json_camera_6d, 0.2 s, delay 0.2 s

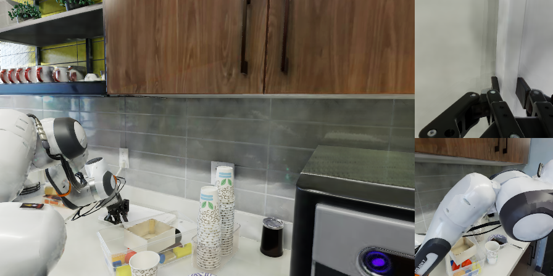R -386 390 1137, 17 88 45, 41 -48 78, 27. Camera 561, 2 -99 -12
{"arm": {"position": [-0.386, 0.390, 1.137], "rotation": [-0.896, -0.046, 0.441, 0.407, -0.478, 0.778], "gripper": 0.027}}

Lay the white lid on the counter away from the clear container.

{"arm": {"position": [-0.395, 0.399, 1.141], "rotation": [-0.893, -0.074, 0.444, 0.421, -0.483, 0.767], "gripper": 0.000}}
